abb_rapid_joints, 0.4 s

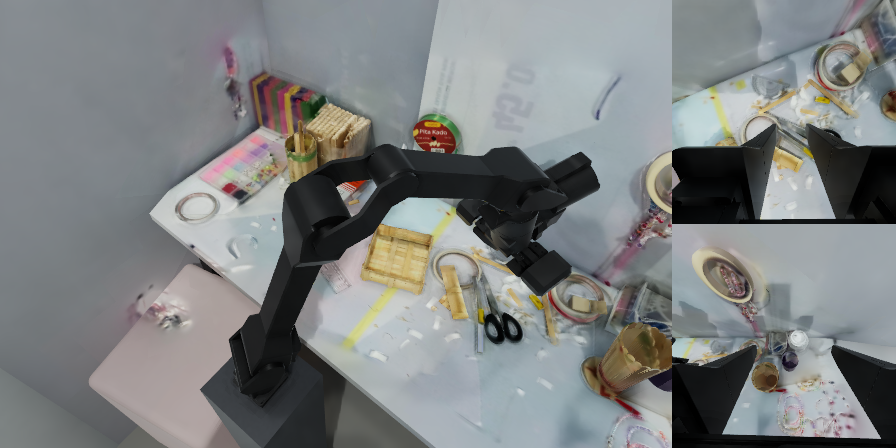R joints 0 71 74 -43 1 0, 359 -250 286, 77 -1 -64, 0 -100 2, 86. L joints -32 110 88 -48 -8 -10, 389 39 109, 37 -7 -93, -34 -94 -6, 33. Camera -124 3 699, 50 39 -77, 62 -79 0
T_ROB_R: MoveAbsJ [0.0,70.6,73.9,-43.0,0.9,-0.2], vmax, fine, tool0;
T_ROB_R: g_MoveTo 86.0;
T_ROB_L: MoveAbsJ [-31.6,109.5,88.0,-47.7,-7.7,-9.6], vmax, fine, tool0;
T_ROB_L: g_MoveTo 33.2;

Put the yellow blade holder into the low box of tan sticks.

T_ROB_L: MoveAbsJ [-36.7,123.4,96.7,-43.7,-6.9,-15.9], vmax, fine, tool0;
T_ROB_L: g_MoveTo 41.9;
